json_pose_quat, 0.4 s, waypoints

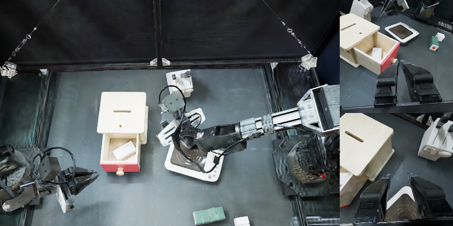R 141 -25 121, 64 38 -67, 52 -85 2, 32. L -38 192 144, 37 -85 -37, -86 -47 22, 0. Camera -265 -12 972, 45 -2 -89, -4 -100 0
{"right": {"position": [0.141, -0.025, 0.121], "rotation": [0.103, -0.878, -0.253, -0.394], "gripper": 0.032}, "left": {"position": [-0.038, 0.192, 0.144], "rotation": [0.363, 0.741, -0.367, 0.429], "gripper": 0.000}}

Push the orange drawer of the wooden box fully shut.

{"right": {"position": [0.219, -0.059, 0.087], "rotation": [0.036, -0.901, -0.083, -0.424]}, "left": {"position": [-0.044, 0.182, 0.081], "rotation": [0.190, 0.827, -0.290, 0.442]}}
